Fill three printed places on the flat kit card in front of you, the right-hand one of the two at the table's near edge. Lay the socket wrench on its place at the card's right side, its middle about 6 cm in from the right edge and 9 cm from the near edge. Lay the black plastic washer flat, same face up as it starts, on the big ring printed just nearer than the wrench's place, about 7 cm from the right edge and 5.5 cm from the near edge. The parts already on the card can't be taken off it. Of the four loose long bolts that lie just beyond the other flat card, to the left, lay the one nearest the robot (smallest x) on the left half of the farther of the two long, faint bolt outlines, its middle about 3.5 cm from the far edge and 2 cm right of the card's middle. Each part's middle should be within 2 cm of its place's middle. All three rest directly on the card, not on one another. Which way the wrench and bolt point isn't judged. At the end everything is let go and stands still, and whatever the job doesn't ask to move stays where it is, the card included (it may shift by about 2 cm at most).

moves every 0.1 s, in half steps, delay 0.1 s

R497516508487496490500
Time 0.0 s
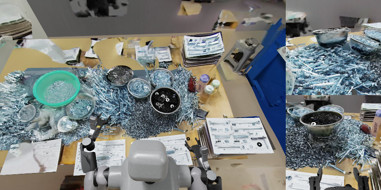C558 R589796339475525594597501526071e581750206 L430798388527527593596497473070e431786247

R494532515474490483500
R490530521470486480471
R490530521470486478471
R487524523472486479481
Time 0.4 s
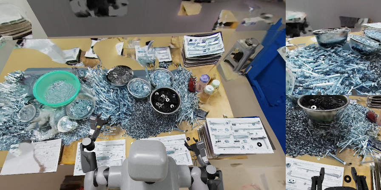C558 R588804341474545585595496531053e589750209 L430798388527527593596497473070e431786247

R487522525472486479500
R485520526473484477500
R483518528474482477500
R483514528474482477500
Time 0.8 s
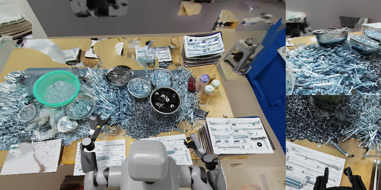C558 R586811344475567570590490541042e604752219 L430798388527527593596497473070e431786247

R485512528475482475500
R482510530475480475500
R482508532477480475500
R488506533477480473500
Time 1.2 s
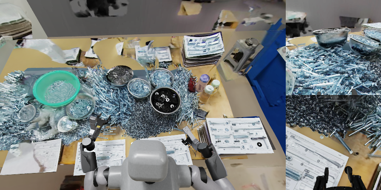C558 R583815348481584551583486554042e620752238 L430798388527527593596497473070e431786247

R490506531477480473500
R496506532479478473500
R501506530481478474500
R509506529481478474500e524442624
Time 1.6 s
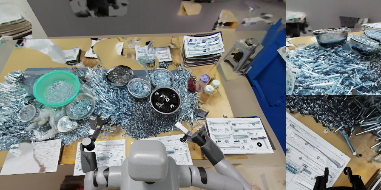C558 R581819351491594532571484568042e630748263 L430798388527527593596497473070e431786247

R510504531483476476500e515432614
R525508529481474474500e506440605
R531512526479470473500e495458598
R541518525477466471500e490470587
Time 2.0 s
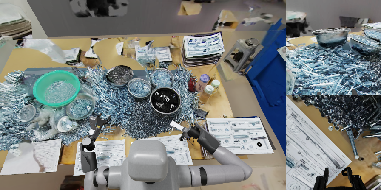C558 R580822353498598519558485580042e632741282 L430798388527527593596497473070e431786247

R544520523477464473500e485478577
R540522519482464480500
R535522514486466484500
R534526502487470488500
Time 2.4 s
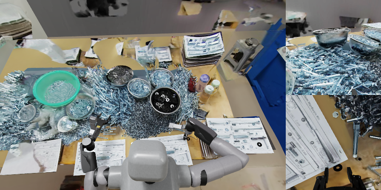C558 R588828355511599505534491594042e630737294 L430798388527527593596497473070e431786247

R528524499491474491500
R527522497493480493500
R512512499494490497500
R510508499496492498500
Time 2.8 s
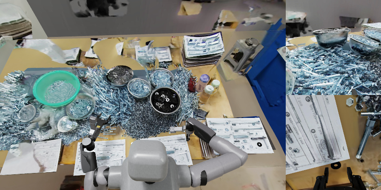C558 R594833354516599501517496598042e630737296 L430798388527527593596497473070e431786247

R512508499498488496500
R513510495496488496500
R511508495496490498500
R510508499498492498500e499488508
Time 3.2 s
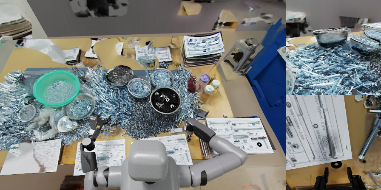C558 R596835354518598500509498600042e629736297 L430798388527527593596497473070e431786247

R510506499498492498500e499486510
R514504502498492496500
R510504501498494496500
R504502500
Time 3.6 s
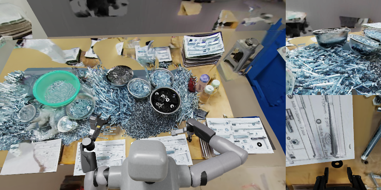C558 R598836353520598500504500600042e629735298 L430798388527527593596497473070e431786247

hold
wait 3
R502504500
R504508500
R504510498
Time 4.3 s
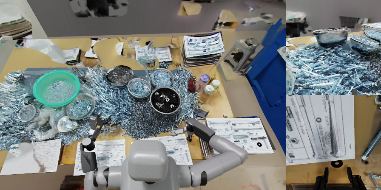C558 R599836354521598500503500600042e629735298 L430798388527527593596497473070e431786247

R504512496
R504514496500498502500
R504514496
R507512495
